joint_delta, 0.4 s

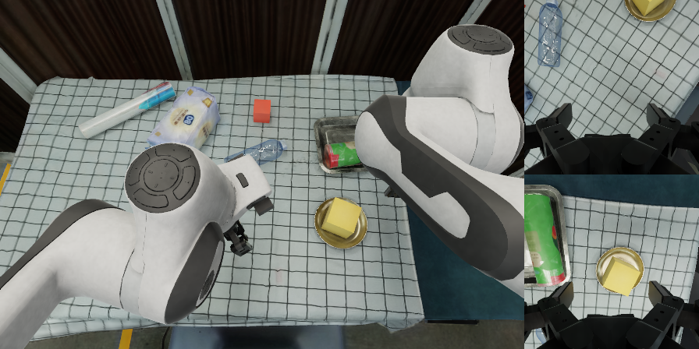R joints 0 -8 -1 -135 -1 123 41, 460 -266 235, -8 -1 -100, -100 -6 8, 85. L joints -6 -29 -25 -155 -19 138 -1, 359 42 245, 16 -10 -98, -86 -50 -9, 85. Camera 193 -16 836, 40 0 -92, 1 -100 0

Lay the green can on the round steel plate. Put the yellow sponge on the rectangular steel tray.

R495616494602499494466500 L518591402535497590310500
